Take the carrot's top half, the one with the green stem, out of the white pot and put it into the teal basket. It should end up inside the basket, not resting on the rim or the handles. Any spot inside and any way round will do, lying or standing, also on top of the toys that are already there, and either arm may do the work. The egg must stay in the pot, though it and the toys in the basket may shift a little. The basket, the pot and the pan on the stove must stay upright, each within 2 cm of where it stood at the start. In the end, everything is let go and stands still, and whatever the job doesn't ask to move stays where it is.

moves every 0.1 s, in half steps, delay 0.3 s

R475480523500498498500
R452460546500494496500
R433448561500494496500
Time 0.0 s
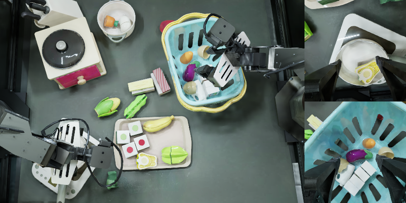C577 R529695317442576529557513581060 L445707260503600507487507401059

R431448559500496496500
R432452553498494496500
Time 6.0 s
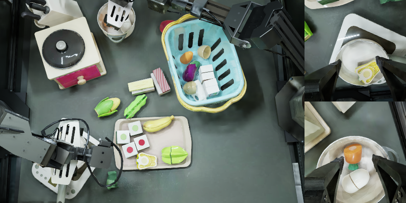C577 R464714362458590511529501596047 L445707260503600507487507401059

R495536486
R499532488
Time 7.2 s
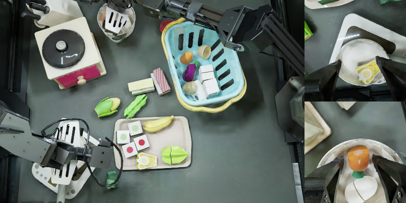C577 R462721360460591510528502596047 L445707260503600507487507401059

R500502500500500500460
R500502500500500500467
R500502500500500500470
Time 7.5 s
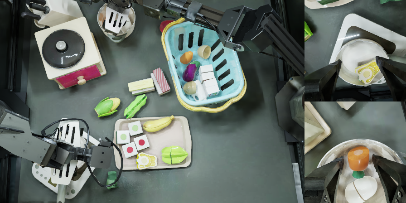C577 R462721360460591510528502596040 L445707260503600507487507401059

R502502500500500500471
R502502500500500500471
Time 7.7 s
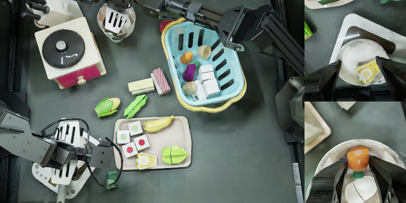C577 R462721360460591510528502596030 L445707260503600507487507401059

R510476498
R516452497
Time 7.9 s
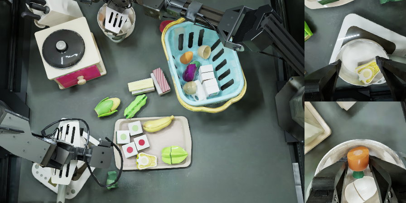C577 R462721360459591510528501596030 L445707260503600507487507401059

R538416492
R552378490
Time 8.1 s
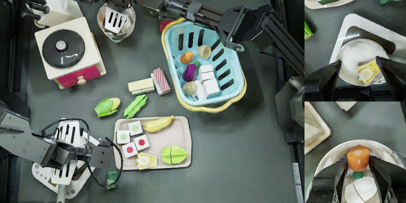C577 R462721360459591511528501596030 L445707260503600507487507401059

R554366492
R550376496
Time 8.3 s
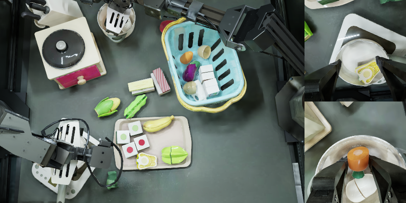C577 R464719359461592510528502596030 L445707260503600507487507401059

R534420503
R520454507
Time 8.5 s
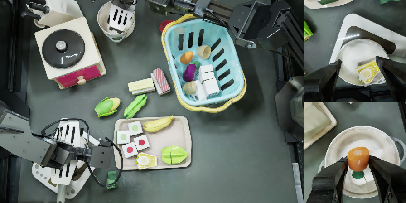C577 R467713358461592509528502596030 L445707260503600507487507401059

R512476507
R508478506
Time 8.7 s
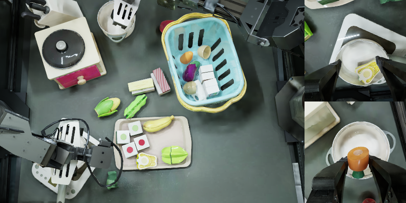C577 R471702356461591510528502596030 L445707260503600507487507401059

R506476508
R506482506
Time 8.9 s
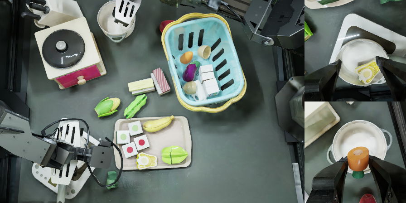C577 R472701356461591510528502596030 L445707260503600507487507401059

R504490506
R500494502
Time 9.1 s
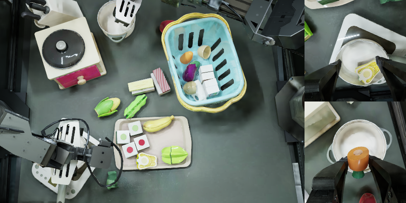C577 R473699356460591510528502596030 L445707260503600507487507401059

hold
hold
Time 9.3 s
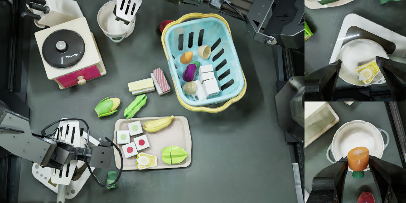C577 R473698357460591510528501596030 L445707260503600507487507401059

R525476485500500496490
R549454470498500494490
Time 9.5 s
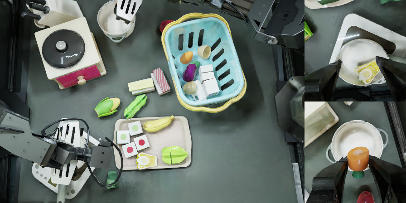C577 R473698357460591510528501596030 L445707260503600507487507401059

R576436453499500488490
R588432446497500484490
R586450446497500482490
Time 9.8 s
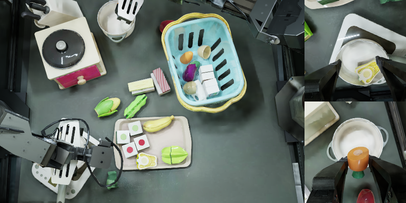C577 R474697357460591510528502596030 L445707260503600507487507401059

R576468447495500482490
R570480449495500482490
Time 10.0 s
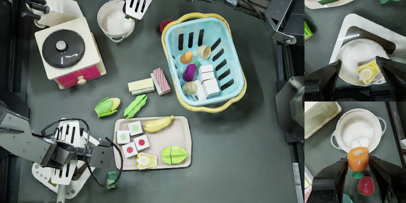C577 R483689353464593510528501596030 L445707260503600507487507401059

R546492464497500488490
R546502460497500486490
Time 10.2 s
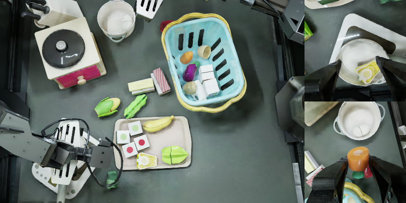C577 R490683349468594509529500596030 L445707260503600507487507401059

R556512454495500484490
R566512447495498480490
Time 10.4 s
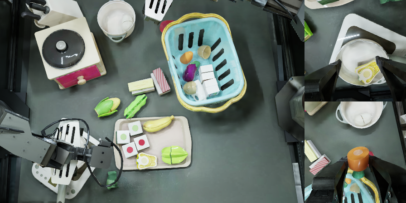C577 R496680346472596508529500596030 L445707260503600507487507401059

R544512460497498486490
R542524458497498486490
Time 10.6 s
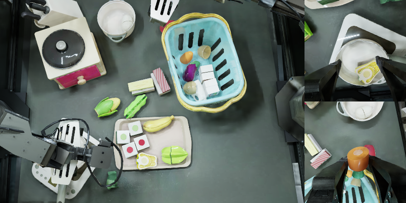C577 R500680343475596508529500596030 L445707260503600507487507401059

R550538452495500484490
R558544445495500480490
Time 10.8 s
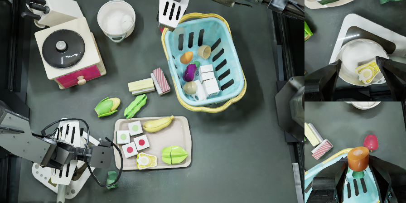C577 R505679340478597507529500596030 L445707260503600507487507401059

R540534460497498486490
R538544460497498486490
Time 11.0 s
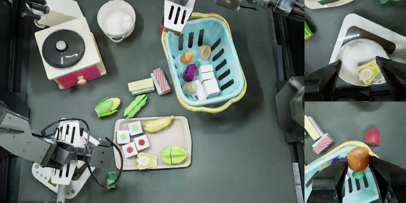C577 R510680337482598506529500596030 L445707260503600507487507401059

R542556456497500486490
R546566450495500484490
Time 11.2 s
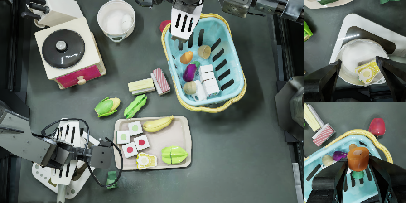C577 R514682333486599505529500596030 L445707260503600507487507401059

R532552461497498488490
R528556465498498490490
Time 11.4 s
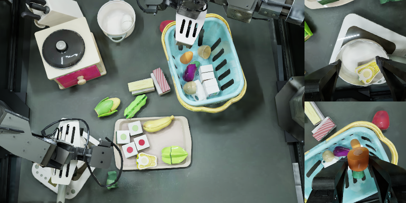C577 R517683331488599504529499596030 L445707260503600507487507401059

R532566461498500492490
R534576457496498490490
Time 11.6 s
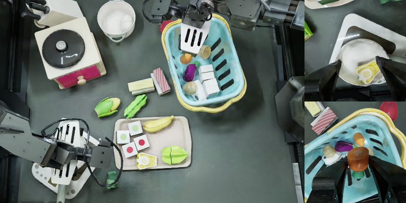C577 R521688326492600503529500596030 L445707260503600507487507401059

R525560467498498492490
R517558475498498494490
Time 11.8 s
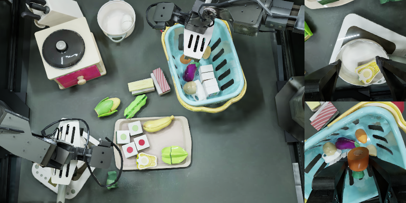C577 R523691325493600503529499596030 L445707260503600507487507401059

R513556479
R511554480
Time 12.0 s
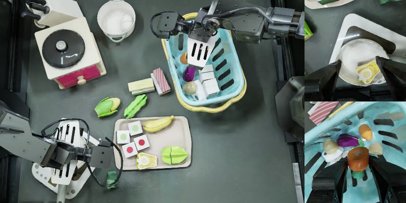C577 R526697321494600502529499596030 L445707260503600507487507401059

R511550482
R509546484498500494490
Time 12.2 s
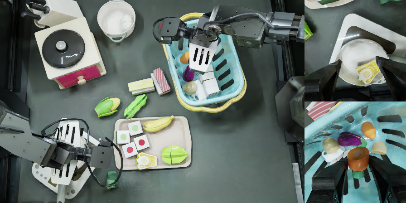C577 R527699320494600502529499596030 L445707260503600507487507401059

R509542486498500494490
R509542486498500492490
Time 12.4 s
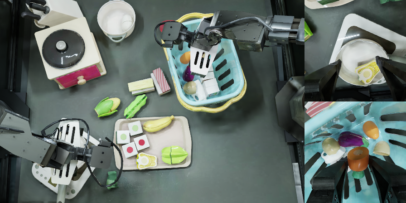C577 R528702318493600502528500596030 L445707260503600507487507401059

R509542486498498492490
R509542486498498492490
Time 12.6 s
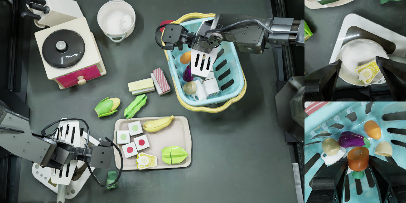C577 R528704318493600503529500596030 L445707260503600507487507401059

R511544486498498492490
R511540486496498492490
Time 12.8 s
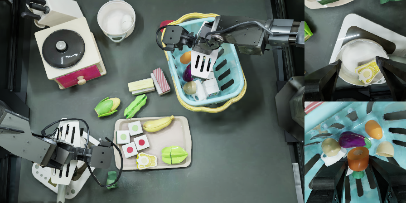C577 R529705317492600503529500596030 L445707260503600507487507401059

R509534488496498492490
R508532490496500490490
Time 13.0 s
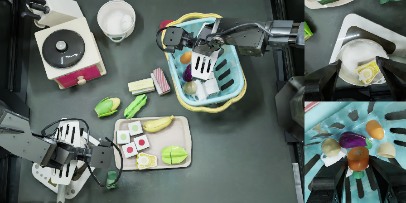C577 R529706317492600503529499596030 L445707260503600507487507401059

R506530492498500490490
R506530492498498490490
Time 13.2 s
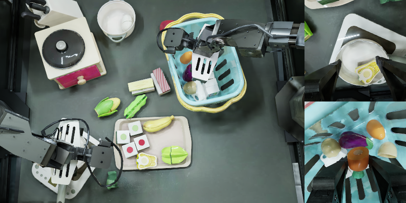C577 R529707317491600503529500596030 L445707260503600507487507401059

R506522492498498494490
R504512496
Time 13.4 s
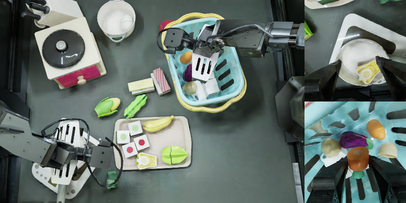C577 R529708317492600503529500596030 L445707260503600507487507401059

R502506498
hold
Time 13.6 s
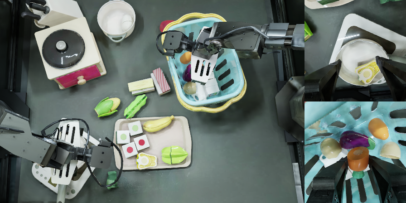C577 R530710316494600502529500596030 L445707260503600507487507401059

hold
hold
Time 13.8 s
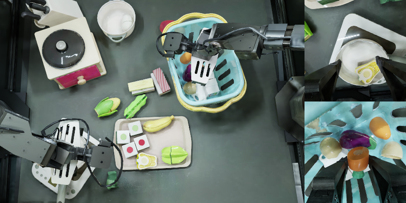C577 R530711316495600502528500596030 L445707260503600507487507401059

hold
R500500500500500500515
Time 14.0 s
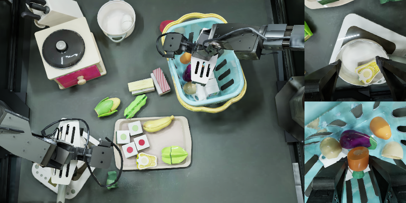C577 R530711316495600502528500596030 L445707260503600507487507401059

R500500500500500500515
R500500502500500500513
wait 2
